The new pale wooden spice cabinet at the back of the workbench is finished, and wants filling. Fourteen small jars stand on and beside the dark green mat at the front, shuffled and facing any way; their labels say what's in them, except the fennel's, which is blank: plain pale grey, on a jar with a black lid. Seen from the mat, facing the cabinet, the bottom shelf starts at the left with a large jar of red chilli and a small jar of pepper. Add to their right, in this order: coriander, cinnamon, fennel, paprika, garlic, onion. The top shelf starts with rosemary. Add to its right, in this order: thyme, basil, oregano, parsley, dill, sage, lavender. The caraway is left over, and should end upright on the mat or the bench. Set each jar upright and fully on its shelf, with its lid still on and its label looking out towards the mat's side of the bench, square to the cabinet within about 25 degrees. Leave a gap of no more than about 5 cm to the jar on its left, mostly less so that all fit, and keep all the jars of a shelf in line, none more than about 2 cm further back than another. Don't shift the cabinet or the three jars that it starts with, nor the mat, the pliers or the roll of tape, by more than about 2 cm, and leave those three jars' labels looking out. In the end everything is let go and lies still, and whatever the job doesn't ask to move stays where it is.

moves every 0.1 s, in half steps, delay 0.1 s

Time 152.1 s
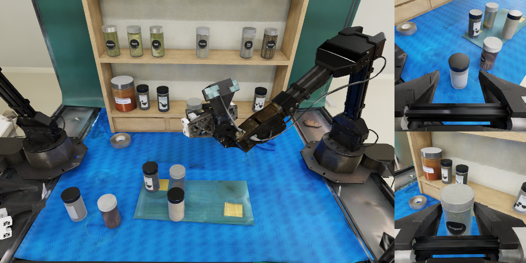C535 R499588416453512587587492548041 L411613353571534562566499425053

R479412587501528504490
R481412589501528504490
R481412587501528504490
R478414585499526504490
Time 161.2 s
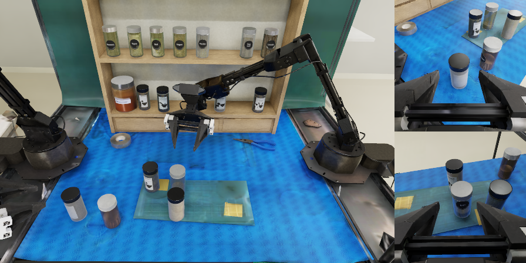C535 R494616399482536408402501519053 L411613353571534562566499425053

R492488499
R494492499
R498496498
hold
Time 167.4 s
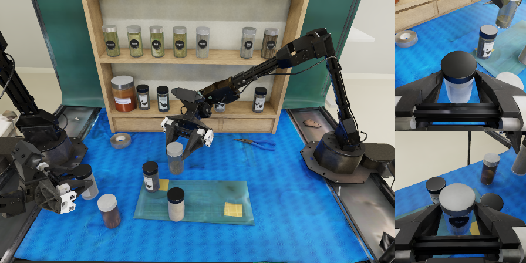C535 R488614388459538417410501544041 L431617371562534570575498434040

R495476509 L502494500
R494480509
R495488505
R498494502
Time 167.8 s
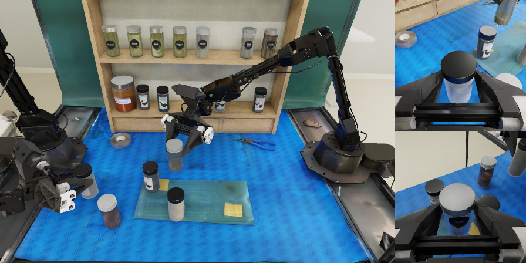C535 R487612389457537417411500546041 L431616371563535570575498434040

R498494500
R498496498
hold
hold
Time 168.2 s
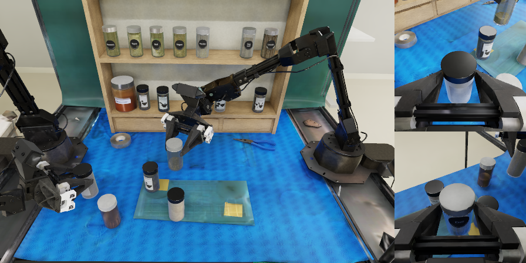C535 R487611389457537417411499546041 L431616371563535570575498433040

R498482513502516500490 L512498512502498500490
R496466523504532499490 L527496526500494502490
R499458531504542497490 L543492545501488504490
R504464536504544497490 L553488558501484506490
R506480523502528498490 L538492542501490504490
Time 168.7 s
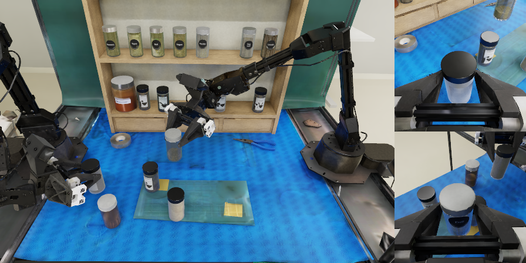C535 R486603394440538430424498564041 L438614377558535573578501437040

R506484523502526498490 L538492542500490502490
R509486529501532496490 L543492547501490504490
R506488525501528496490 L538492544500488502490
R511486527502530498490 L542492552500486502490
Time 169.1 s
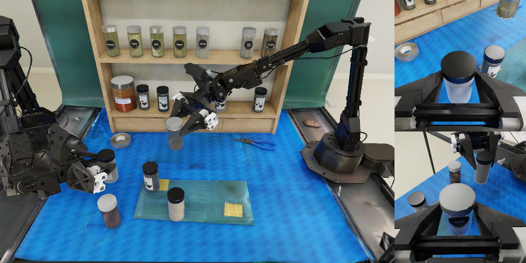C535 R487598399428539442436497577041 L445613385553536577582502443040

R513486528501532496490 L546492553500488502490
R510490523502526498490 L541492546500490502490
R512490520502528498490 L543492549500488502490
R515490526502532498490 L548492552500488502490
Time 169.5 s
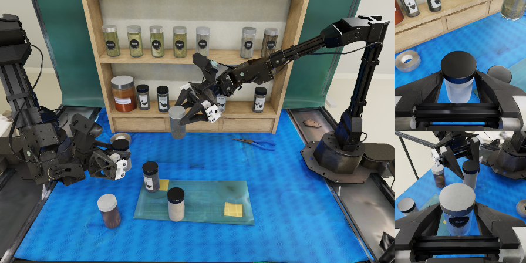C535 R489594405419539457452496588041 L452612393547537580585504448040

R512494522501526496490 L542492543500490500490
R512492524502526498490 L544492545500490498490
R515492530502532498490 L553490546498490498490
R514496524501526496490 L546490541498490498490
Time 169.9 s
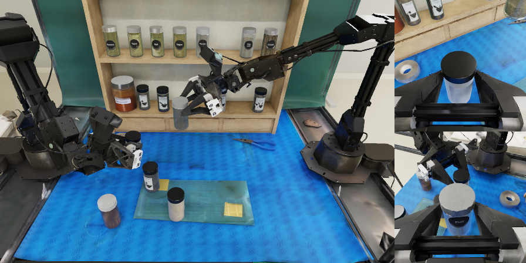C535 R491589411411538474470495595041 L459611402542537583588506453040

R515494526501528496490 L547490547498490498490
R516488532504532497490 L551490548499490496490
R512494524504526497490 L546492541499492496490
R513490526504526497490 L549492546500492498490
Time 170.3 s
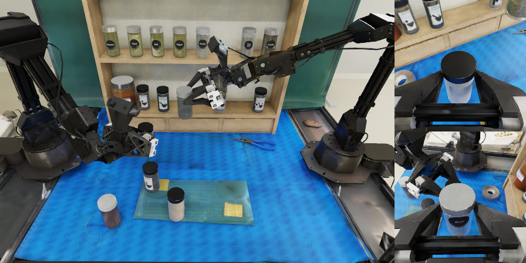C535 R493583416408537491489495599041 L466609411537537586591505459040

R514490532502530498490 L553494549500492500490
R513492526504524499490 L546496543500492498490
R513492530506528497490 L549494546500492498490
R516486536504534497490 L555492549500494498490
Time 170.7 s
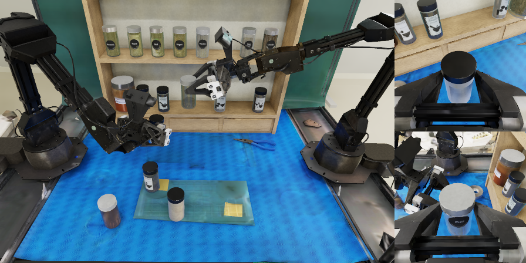C535 R496578422407535508507497600041 L473607419533537587593505463040

R511494527503526495490 L543494539
R513492528499528494490 L544494543
R514482536499534496490 L550492542499498496490
R518470544502540498490 L557490549499496494490
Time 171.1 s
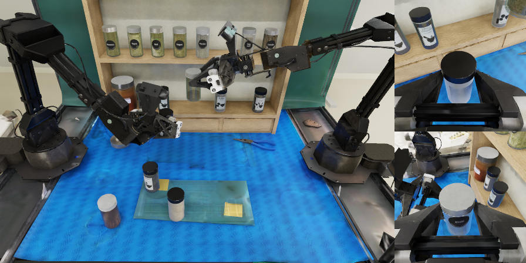C535 R500575429411536527528497596041 L480606427531537588593505465040

R520466545502542500490 L558490553499496494490
R520470543502544500490 L555490547
R520470543504544497490 L555488545499500494490
R519470541506542497490 L550488542501500494490
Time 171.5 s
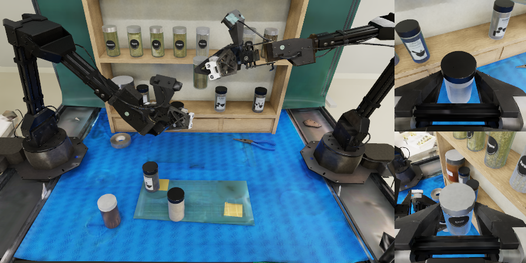C535 R505568437422537550553499585041 L488605436530537588594503467040

R519474541504542497490 L548490540
R519476537503544495490 L543490537501500494490
R518480535505544495490 L541490537501500494490
R515482530507544495490 L540490533
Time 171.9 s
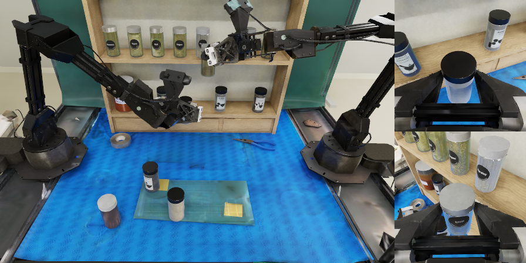C535 R511562444438537569575500566041 L494604442531536588594501467040

R514482524507544493490 L538490534
R514480520507544495490 L534490533
R515480518507544495490 L530492533499500494490
R514482512507544495490 L528492534501500494490
